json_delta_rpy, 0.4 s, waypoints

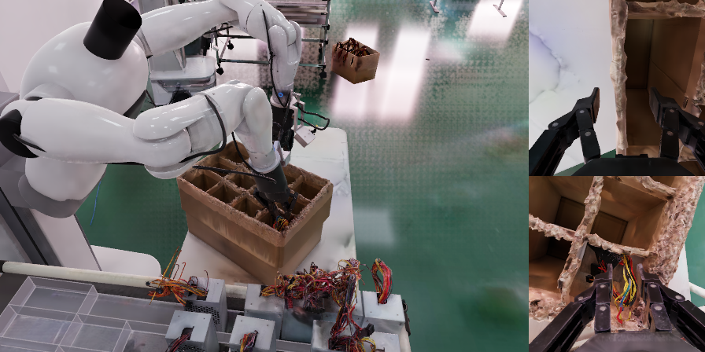R 459 -1 269, 17 24 -96, 98 -13 14, 27. L 417 238 255, 0 0 -100, -46 -89 0, 57. Camera 541 -732 1029, -14 75 -64, 98 18 0

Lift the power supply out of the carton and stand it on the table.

{"right": {"position": {"x": -1.2, "y": 0.2, "z": -9.6}, "rotation": {"roll": -0.5, "pitch": -0.3, "yaw": -0.6}, "grip": 0.27}, "left": {"position": {"x": -0.5, "y": 1.8, "z": -10.5}, "rotation": {"roll": 0.1, "pitch": 0.1, "yaw": 0.2}, "grip": 0.57}}
